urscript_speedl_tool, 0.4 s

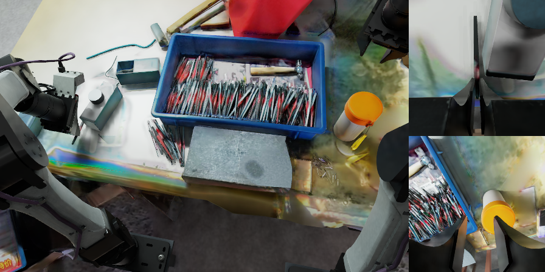R 309 477 408, 22 91 34, 83 0 -55, 35. L -403 664 353, 11 95 30, 97 -3 -25, 6. Camera 693, -7 90 44, 100 8 0

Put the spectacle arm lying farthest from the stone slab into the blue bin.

speedl(in_tool([0.000, 0.000, 0.000, 0.00, 0.00, 0.00]), a=5) # right
rq_move(149) # right
speedl(in_tool([0.158, 0.103, -0.131, -0.08, 0.06, 0.51]), a=5) # left
rq_move(255) # left
